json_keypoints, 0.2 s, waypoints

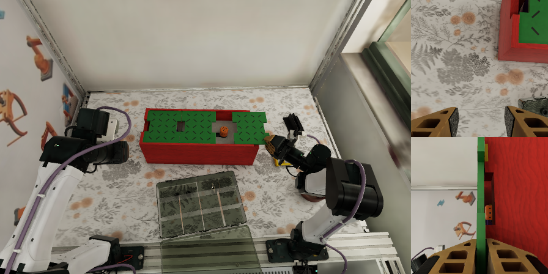R 347 -237 150, 66 75 -1, -1 0 -100, 6. L 268 269 238, 48 0 -87, 0 -100 0, 40. Camera -102 16 879, 54 -3 -84, -5 -100 1
{"right": {"points": [267.7, -326.6, 151.5, 347.3, -236.7, 163.4, 347.0, -236.8, 137.4]}, "left": {"points": [209.5, 269.4, 343.4, 267.6, 239.5, 238.4, 267.7, 299.2, 238.4]}}

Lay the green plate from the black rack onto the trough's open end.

{"right": {"points": [268.4, -319.2, 152.3, 349.3, -230.3, 160.5, 349.0, -230.4, 140.5]}, "left": {"points": [209.6, 269.3, 343.5, 267.7, 239.3, 238.4, 267.8, 299.2, 238.5]}}
